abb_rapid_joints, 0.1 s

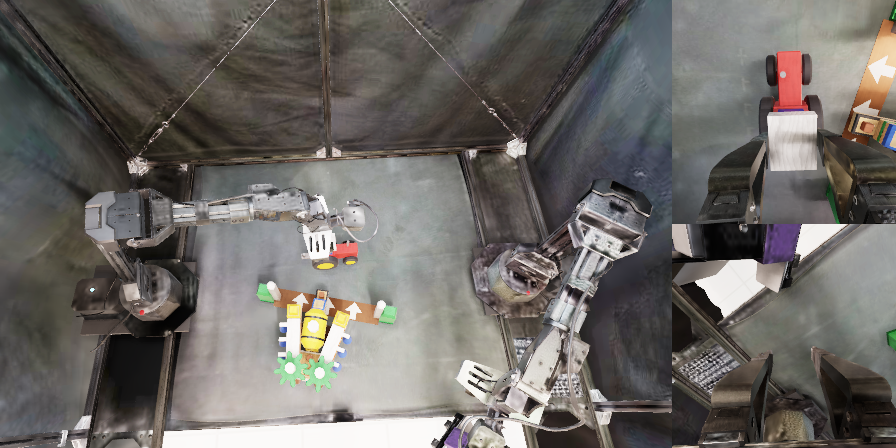R joints 56 -4 16 0 78 1, -270 -281 176, 0 0 -100, 56 83 0, 35. L joints 12 13 3 -2 60 8, 89 22 129, 1 -22 -97, -100 -5 0, 42. Camera -276 10 1033, 42 -2 -91, -5 -100 0
T_ROB_R: MoveAbsJ [55.7,-4.3,16.1,-0.1,78.1,0.9], vmax, fine, tool0;
T_ROB_R: g_MoveTo 34.8;
T_ROB_L: MoveAbsJ [11.8,13.0,3.4,-1.6,60.2,8.5], vmax, fine, tool0;
T_ROB_L: g_MoveTo 41.7;

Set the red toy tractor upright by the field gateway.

T_ROB_R: g_MoveTo 36.2;
T_ROB_L: MoveAbsJ [11.3,13.3,1.5,-2.4,60.4,9.8], vmax, fine, tool0;
T_ROB_L: g_MoveTo 0.0;
